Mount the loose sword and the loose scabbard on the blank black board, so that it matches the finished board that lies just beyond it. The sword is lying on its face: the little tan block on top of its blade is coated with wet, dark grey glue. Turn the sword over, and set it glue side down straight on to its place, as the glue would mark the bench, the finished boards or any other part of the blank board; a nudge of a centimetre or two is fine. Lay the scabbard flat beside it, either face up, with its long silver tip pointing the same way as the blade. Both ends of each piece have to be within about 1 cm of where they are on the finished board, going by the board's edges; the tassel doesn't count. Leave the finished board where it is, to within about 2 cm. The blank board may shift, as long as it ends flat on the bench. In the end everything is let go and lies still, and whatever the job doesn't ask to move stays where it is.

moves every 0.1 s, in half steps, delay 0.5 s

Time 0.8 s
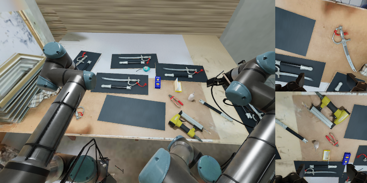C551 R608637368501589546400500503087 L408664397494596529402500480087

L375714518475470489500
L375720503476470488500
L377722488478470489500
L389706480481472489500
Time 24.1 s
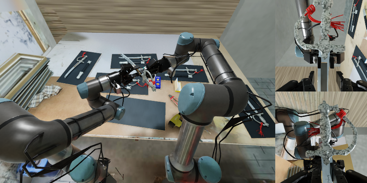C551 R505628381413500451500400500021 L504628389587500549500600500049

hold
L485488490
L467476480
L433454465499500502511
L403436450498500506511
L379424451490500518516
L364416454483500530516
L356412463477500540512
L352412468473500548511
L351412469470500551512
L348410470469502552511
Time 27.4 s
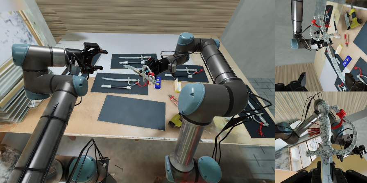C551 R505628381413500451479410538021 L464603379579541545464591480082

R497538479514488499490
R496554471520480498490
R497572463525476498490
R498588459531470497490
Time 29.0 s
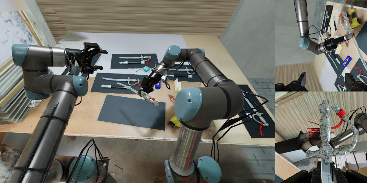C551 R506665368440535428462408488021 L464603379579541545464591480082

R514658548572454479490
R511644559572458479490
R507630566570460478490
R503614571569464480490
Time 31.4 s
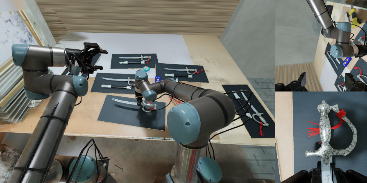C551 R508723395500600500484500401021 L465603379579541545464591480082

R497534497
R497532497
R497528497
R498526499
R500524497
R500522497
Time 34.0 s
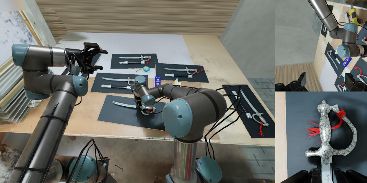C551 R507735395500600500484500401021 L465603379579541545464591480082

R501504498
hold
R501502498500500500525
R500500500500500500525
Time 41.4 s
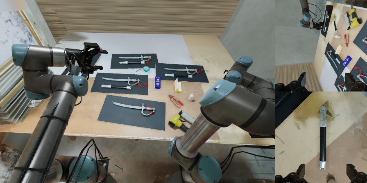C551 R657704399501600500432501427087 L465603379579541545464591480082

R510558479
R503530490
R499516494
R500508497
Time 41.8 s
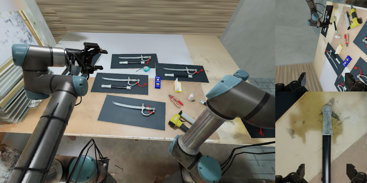C551 R664725394501600500432501427087 L465603379579541545464591480082

R498504499
hold
hold
hold
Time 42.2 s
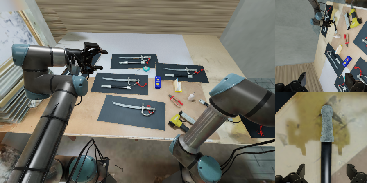C551 R665731391501600500432501427087 L465603379579541545464591480082

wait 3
R497506497499500502487
R497510497499500502487
R497510497500500500487
R497512497
R498512499500500500483
R498512499500500500487
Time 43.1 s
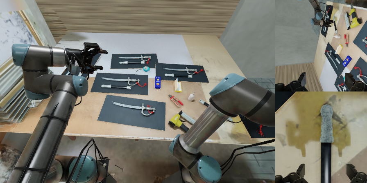C551 R665732391500600500432500427087 L465603379579541545464591480082

R498510499500500500487
R498510499500500500476
R501508498500500500485
R501508498500500500489
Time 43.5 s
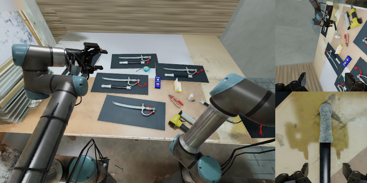C551 R665733391500600500432500427074 L465603379579541545464591480082

R501508498500500500489
R500508500
R500508500
R500508500
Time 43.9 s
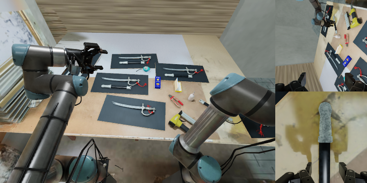C551 R664735391500600500432500427061 L465603379579541545464591480082

R500508500
R500508500
R502508501
R502508501
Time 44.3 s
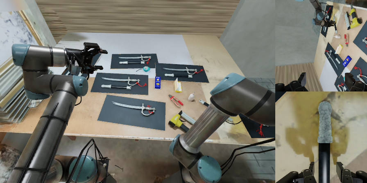C551 R664736390500600500432499427050 L465603379579541545464591480082

R502506501
R500506500
R500504500
hold
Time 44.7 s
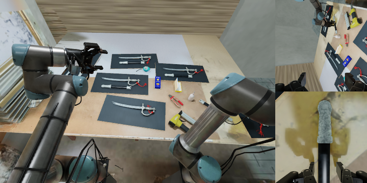C551 R664737390500600500432499427050 L465603379579541545464591480082

hold
hold
hold
R502500501501498498460
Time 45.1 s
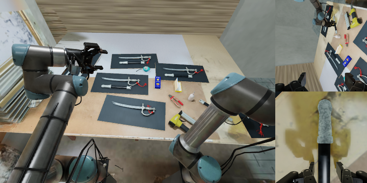C551 R664738390500600500432499427050 L465603379579541545464591480082

R502500501501498498460
R500500500500498500460
hold
R500500500500500500463
R500500500500500500475
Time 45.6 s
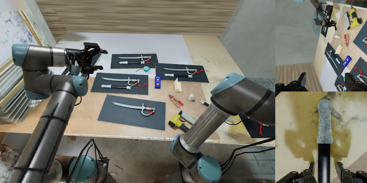C551 R664738390500600500432500427050 L465603379579541545464591480082

R500500500500500500475
R500500500500500500475
hold
hold
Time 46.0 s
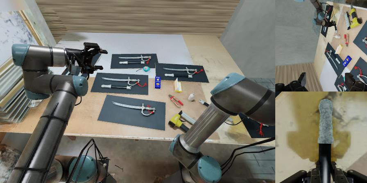C551 R664738390500600500432500426025 L465603379579541545464591480082

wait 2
R500476500
R500452500
R500404500
R502360501
R494330501500498500490
R487312500500494500490
R487352500
R461356496501484498490
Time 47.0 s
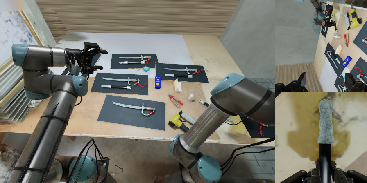C551 R664735390500600500432500426025 L465603379579541545464591480082

R437360494501474498490
R404364493501460498490
R378368490501448498490
R398400491500456500490
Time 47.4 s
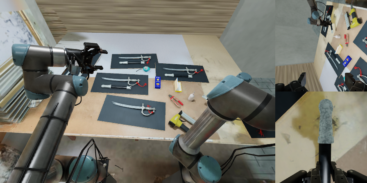C551 R663714390500600500434499425025 L465603379579541545464591480082

R388408490500452500490
R380410488500448500490
R364404488500442500490
R351396488501436498490
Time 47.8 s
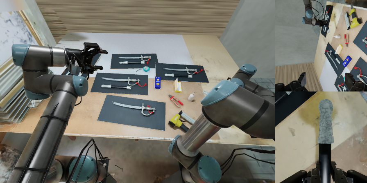C551 R655700389500600500442500418025 L465603379579541545464591480082

R383418491501450498490
R380416488501448498490
R377414488500446500490
R401432490500458500490
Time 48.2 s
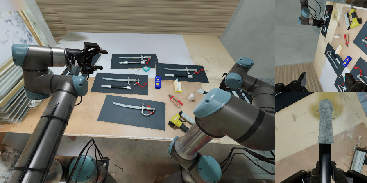C551 R641689388500600500461499408025 L465603379579541545464591480082

R430450493500470500490
R460468495500482500490
R478482498501490498490
R490488499
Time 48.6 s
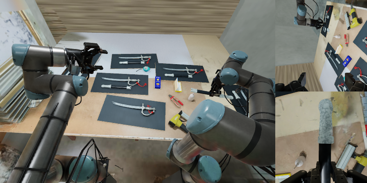C551 R624677387500600500486500401025 L465603379579541545464591480082

R494492501
R497494500
R498496499
hold
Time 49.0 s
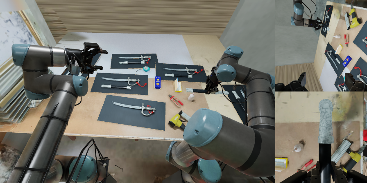C551 R618673386500600499495499400025 L465603379579541545464591480082

R496498502500498500490
R488504508500490500490
R473510517500478500490
R456518528500464500490
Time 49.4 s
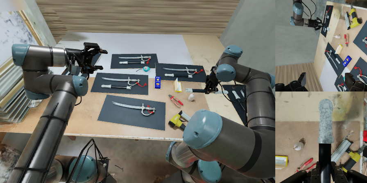C551 R617672386500600500496500400025 L465603379579541545464591480082

R434526539500448500490
R412536549500432500490
R390544554500416500490
R368552559500402500490
R346560559500390500490
R326568558500380500490
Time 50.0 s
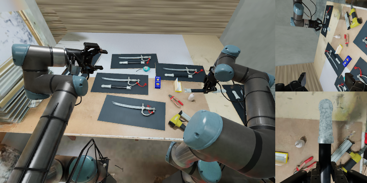C551 R612674389500600500510500400025 L465603379579541545464591480082

R307574553500370500490
R289578543500364500490
R274584533499358502490
R262588517499354502490
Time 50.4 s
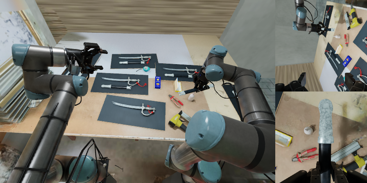C551 R597680396500600500547500412025 L465603379579541545464591480082

R253590502500350500490
R309570494500384500490
R307572482500384500490
R304574469500382500490
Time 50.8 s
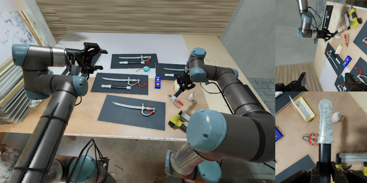C551 R573689402500600501587500450025 L465603379579541545464591480082

R289580454500374500490
R277586439500366500490
R277586423500366500490
R285586411500368500490
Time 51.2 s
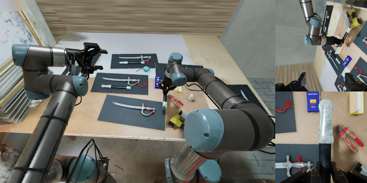C551 R550697402500600500600500497025 L465603379579541545464591480082

R298582404500374500490
R317578401498384499490
R337570402498394499490
R358562408500408500490
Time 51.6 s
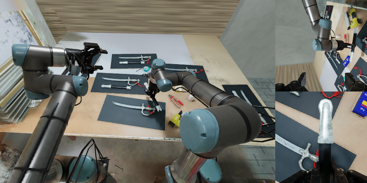C551 R525707397500600500588500548025 L465603379579541545464591480082

R383552418500422500490
R409542434500438500490
R436530449500456500490
R460520467500472500490
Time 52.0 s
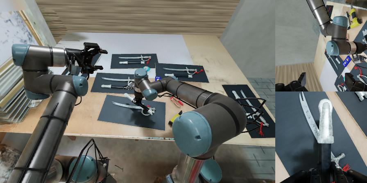C551 R499717384500600500548500588025 L465603379579541545464591480082

R477512481500484500490
R488508490500492500490
R494504495
R498502496
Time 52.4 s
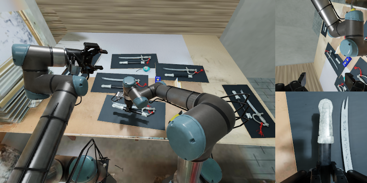C551 R487722376500600500522500598025 L465603379579541545464591480082

hold
hold
hold
R501512498
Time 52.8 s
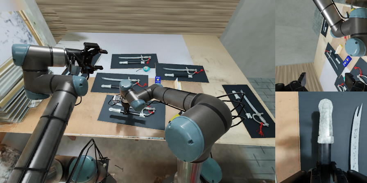C551 R484723374500600500517500598025 L465603379579541545464591480082

R503520500
R503528500
R504532498500498500490
R506532499
R506532499
R504528501
R504526501
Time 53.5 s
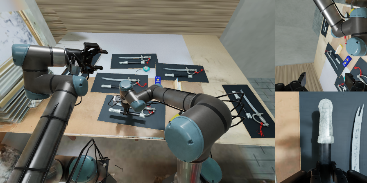C551 R485725374500600500517500599025 L465603379579541545464591480082

R503522503
R502522501
R502520501
R502518501
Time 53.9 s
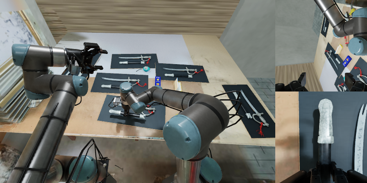C551 R485728374500600500516500599025 L465603379579541545464591480082

R502518501
R502516501
R502514501
R502514501
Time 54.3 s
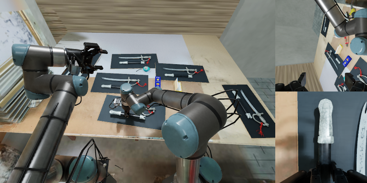C551 R485731374500600500516500599025 L465603379579541545464591480082

R502512501
R502512501
R502510501
R502510501
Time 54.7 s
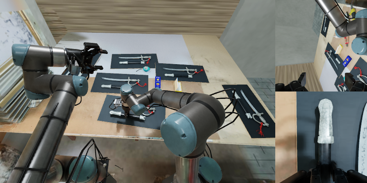C551 R485733374500600500516500599025 L465603379579541545464591480082

R502510501
R502510501
R502510501
R502510501
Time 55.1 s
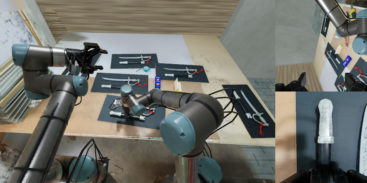C551 R485734374500600500516500599025 L465603379579541545464591480082

R502510501
R502510501
R502508501
R502506501
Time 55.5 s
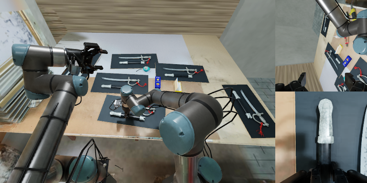C551 R485735374500600500516500599025 L465603379579541545464591480082

R502504501
R502504501
hold
hold
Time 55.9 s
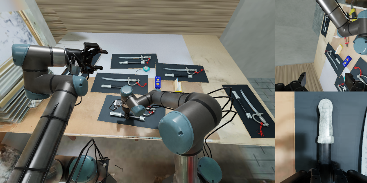C551 R485736374500600500516500599025 L465603379579541545464591480082

R502500501500498500525
R502500501500498500525
R502500501500498500525
R502500501500500500525
R500500500500500500522
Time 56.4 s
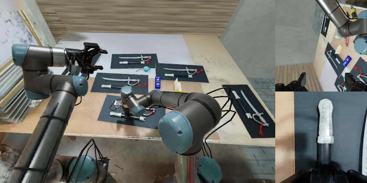C551 R485737374500600500516500599025 L465603379579541545464591480082

R500500500500500500505
hold
hold
hold
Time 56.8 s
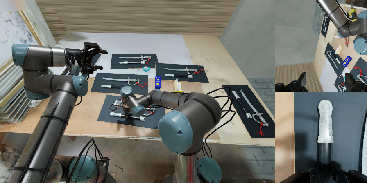C551 R485737374500600500515500599045 L465603379579541545464591480082

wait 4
R500476500
R500454500
R506410499500500500505
R512372502500500500505
R526346501500500500516
R536330501500500500516
R544324500500500500523
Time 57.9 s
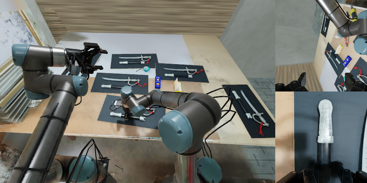C551 R486736374500600500515500599050 L465603379579541545464591480082

R537362500500500500522
R540362499500500500514
R541358501502500501522
R544344500502500501514
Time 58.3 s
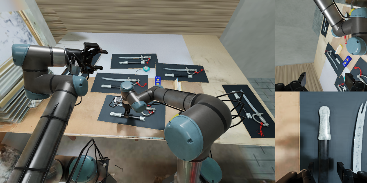C551 R488719374500600500515500599059 L465603379579541545464591480082

R536374501502500501511
R526410501502500501511
R516446500
R508472499
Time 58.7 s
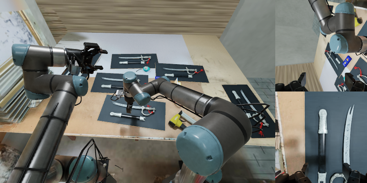C551 R492704374500600499515501599076 L465603379579541545464591480082

R503484500
R500490500
R500494500
R500494500
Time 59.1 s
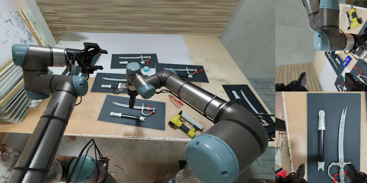C551 R496690374500600500515500599087 L465603379579541545464591480082

R500496500
R500496500
hold
hold
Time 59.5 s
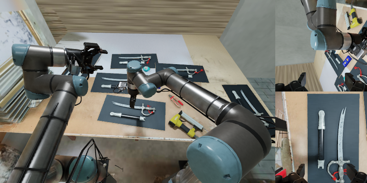C551 R497688374500600500515500599087 L465603379579541545464591480082

hold
hold
hold
hold
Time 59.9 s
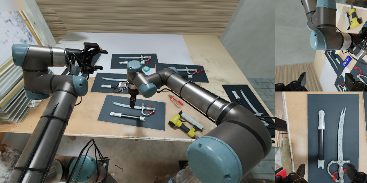C551 R497688374500600500515500599087 L465603379579541545464591480082

hold
hold
hold
hold
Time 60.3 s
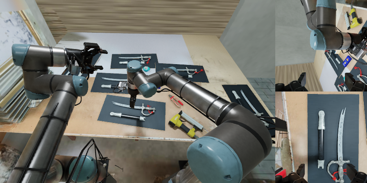C551 R497688374500600500515500599087 L465603379579541545464591480082

hold
hold
hold
hold
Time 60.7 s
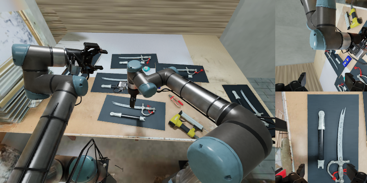C551 R497688374500600500515500599087 L465603379579541545464591480082

done
